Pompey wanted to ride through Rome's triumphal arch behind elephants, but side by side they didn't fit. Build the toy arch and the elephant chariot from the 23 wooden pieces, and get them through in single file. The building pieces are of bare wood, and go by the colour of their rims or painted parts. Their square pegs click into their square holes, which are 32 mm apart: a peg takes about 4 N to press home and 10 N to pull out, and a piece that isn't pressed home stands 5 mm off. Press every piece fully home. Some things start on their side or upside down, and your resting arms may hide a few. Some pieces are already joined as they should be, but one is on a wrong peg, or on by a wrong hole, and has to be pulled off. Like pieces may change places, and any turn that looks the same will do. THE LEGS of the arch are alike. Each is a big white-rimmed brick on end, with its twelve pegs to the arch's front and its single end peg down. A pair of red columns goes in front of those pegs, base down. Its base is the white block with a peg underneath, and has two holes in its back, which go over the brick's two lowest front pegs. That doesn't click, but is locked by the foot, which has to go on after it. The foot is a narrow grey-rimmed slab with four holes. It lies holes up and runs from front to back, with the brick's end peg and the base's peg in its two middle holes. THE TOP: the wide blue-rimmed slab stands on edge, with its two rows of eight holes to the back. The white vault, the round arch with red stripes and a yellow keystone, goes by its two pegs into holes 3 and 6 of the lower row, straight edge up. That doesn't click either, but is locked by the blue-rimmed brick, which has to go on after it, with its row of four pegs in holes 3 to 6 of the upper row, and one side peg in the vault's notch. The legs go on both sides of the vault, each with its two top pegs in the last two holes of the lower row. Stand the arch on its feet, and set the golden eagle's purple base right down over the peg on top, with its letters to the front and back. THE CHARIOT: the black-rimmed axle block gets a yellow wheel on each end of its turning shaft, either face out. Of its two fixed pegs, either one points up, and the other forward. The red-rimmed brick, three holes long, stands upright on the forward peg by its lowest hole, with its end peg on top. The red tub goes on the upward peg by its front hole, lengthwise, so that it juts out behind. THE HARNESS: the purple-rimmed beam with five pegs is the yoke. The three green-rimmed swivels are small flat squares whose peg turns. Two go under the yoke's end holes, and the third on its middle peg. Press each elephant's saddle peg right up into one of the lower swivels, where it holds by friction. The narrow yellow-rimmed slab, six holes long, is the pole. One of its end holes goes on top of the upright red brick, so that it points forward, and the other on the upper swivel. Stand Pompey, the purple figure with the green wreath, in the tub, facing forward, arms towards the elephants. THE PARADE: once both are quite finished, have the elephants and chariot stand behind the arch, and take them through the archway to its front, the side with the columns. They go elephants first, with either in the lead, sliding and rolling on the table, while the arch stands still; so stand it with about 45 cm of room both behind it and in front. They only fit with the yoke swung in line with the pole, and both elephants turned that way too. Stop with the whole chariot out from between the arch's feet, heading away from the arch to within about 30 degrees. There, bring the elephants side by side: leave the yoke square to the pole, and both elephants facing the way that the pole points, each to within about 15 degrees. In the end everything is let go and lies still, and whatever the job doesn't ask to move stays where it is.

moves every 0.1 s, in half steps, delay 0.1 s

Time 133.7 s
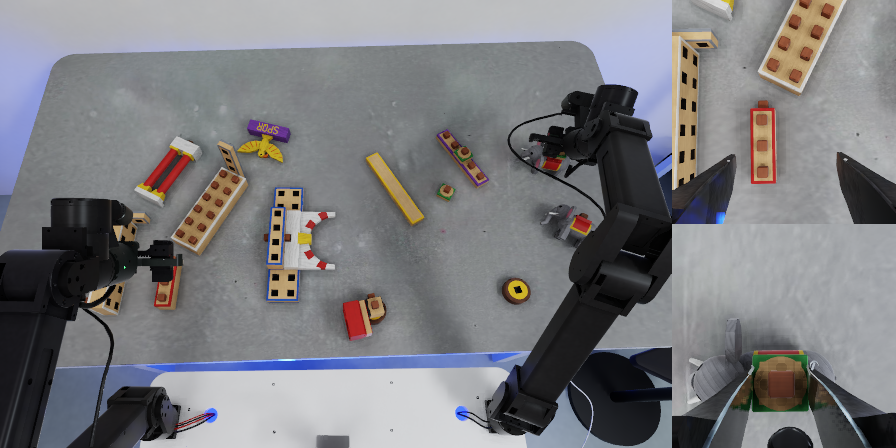C567 R618696377513587548596500474030 L422667308501591542600500498061

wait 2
R498508498498498500490
R499516496496498501490
R497522493
R498526491493500503490
R498530491493500503490
R496530489491500502490
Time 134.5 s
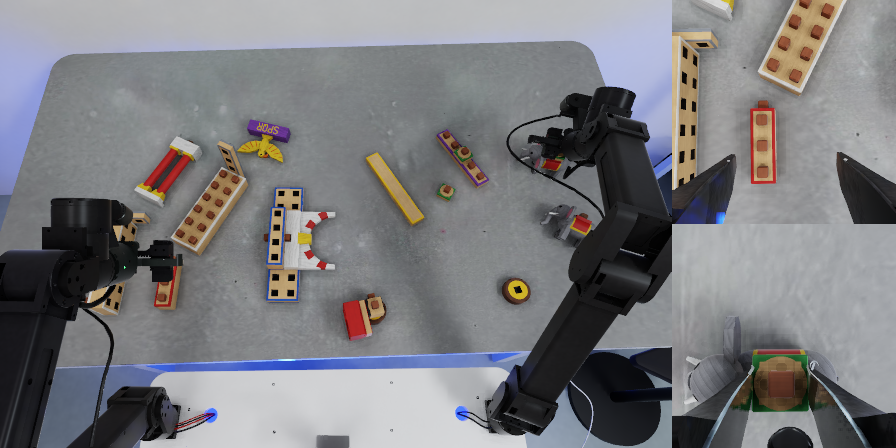C567 R618697377513587548597500474030 L422667308501591542600500498061

R495530487491498502490
R495534487491498502490
R495540485489500504490
R495542485489500504490
R495540485489500504490
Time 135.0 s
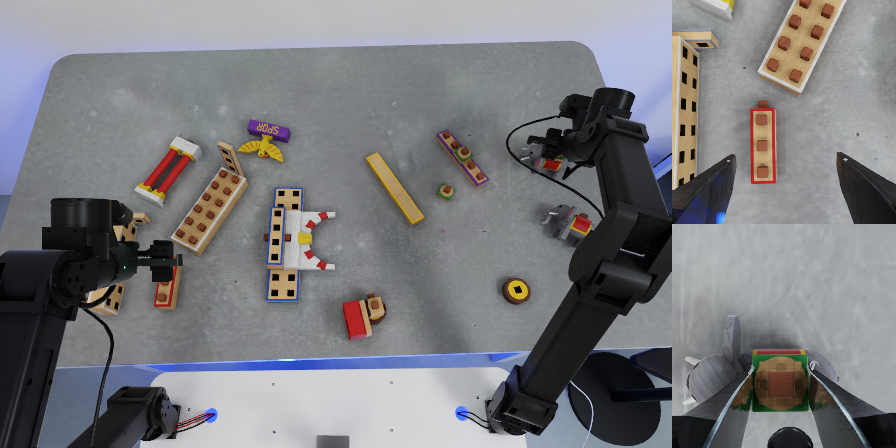C567 R618698377513587548597500474031 L422667308501591542600500498061

R495540485489498504490
R495540485489498504490
R495540485489500504490
R495540485489500504490
R495540485489500504490
R495540485489498504490
R495540485489498504490
R495540485489500504490
R495540485489500504490
R495540485489500504490
R495540485487498503490
R495540485487498503490
R500500500500500500490
hold
R500508498
R500508498
R498506498
R499504496496498501490
R499506496
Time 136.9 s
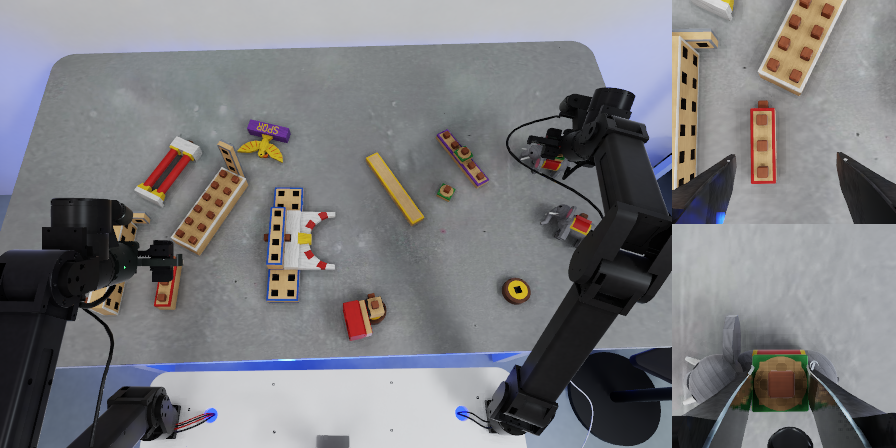C567 R618698378513587548597500474031 L422667308501591542600500498061

R499506496
R499506496
R499506496
R499506496
R499506496
